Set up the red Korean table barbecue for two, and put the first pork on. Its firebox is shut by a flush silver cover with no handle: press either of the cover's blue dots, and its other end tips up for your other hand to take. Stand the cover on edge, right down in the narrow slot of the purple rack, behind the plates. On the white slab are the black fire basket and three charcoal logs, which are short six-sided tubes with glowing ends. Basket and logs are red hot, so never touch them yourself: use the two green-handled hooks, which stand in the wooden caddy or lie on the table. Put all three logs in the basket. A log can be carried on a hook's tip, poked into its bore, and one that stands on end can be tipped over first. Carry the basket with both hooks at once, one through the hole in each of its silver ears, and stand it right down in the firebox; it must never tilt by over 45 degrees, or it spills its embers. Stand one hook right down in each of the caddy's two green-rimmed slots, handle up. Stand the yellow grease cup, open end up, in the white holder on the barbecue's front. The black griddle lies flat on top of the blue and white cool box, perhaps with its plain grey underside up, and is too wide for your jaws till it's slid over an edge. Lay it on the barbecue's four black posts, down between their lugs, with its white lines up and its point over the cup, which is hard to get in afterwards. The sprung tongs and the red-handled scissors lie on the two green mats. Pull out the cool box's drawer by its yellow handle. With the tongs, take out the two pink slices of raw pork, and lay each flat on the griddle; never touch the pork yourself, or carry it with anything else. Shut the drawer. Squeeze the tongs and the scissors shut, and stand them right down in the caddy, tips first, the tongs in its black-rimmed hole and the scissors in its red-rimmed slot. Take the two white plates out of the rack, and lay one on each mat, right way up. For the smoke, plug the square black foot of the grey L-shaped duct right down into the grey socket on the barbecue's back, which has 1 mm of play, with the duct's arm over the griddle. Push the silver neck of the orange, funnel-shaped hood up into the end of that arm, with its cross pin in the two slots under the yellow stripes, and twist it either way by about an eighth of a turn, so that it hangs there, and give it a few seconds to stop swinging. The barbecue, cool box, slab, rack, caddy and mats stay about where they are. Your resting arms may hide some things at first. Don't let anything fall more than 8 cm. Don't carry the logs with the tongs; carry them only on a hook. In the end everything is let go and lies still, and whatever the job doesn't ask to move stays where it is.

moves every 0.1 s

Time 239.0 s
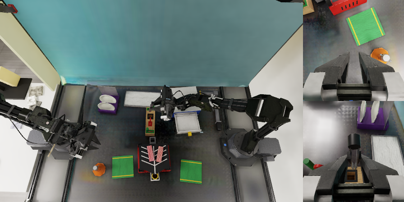C564 R498718348414551504503496600017 L440708295555582483470500404014

R502538500496500498490
R500535499496501499490
R500522500497501499490
R501513500
R501507500
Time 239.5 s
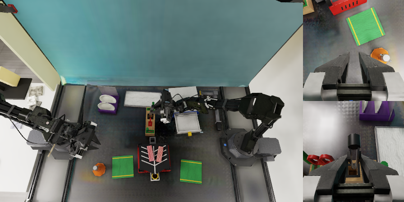C564 R498726347415552503503499600017 L440708295555582483470500404014

R501506500
R501505500
R501505501
R501504500
R501503500
